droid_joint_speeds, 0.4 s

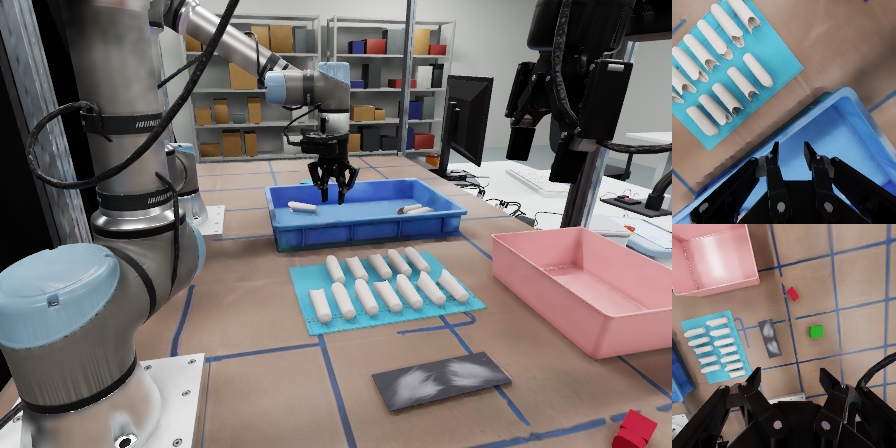R joints 65 -89 86 -83 -91 -13, 496 -461 350, -7 1 -100, -21 -98 0, 87. L joints -103 -93 -118 -59 89 -245, 414 135 133, -1 -3 -100, -79 61 -1, 41. Camera 213 -791 448, 20 90 -37, 98 -22 1

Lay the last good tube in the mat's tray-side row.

[0.00, 0.00, 0.00, 0.00, 0.00, 0.00, 0.00, 0.30, 0.08, -0.11, 0.04, 0.01, 0.95, 0.54]
